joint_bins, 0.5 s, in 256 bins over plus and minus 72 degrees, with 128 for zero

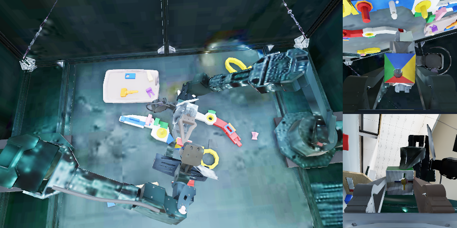R joints -26 40 6 89 103 -59, -7 -14 147, -95 27 15, 8 -26 96, 43. L joints -22 33 -11 59 89 -101, -15 -15 154, 86 -18 -48, 30 93 20, 45. Camera -168 27 795, 37 -3 -93, -9 -100 -1

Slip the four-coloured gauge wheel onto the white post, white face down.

128 128 128 128 128 128 255 128 128 128 128 128 128 150
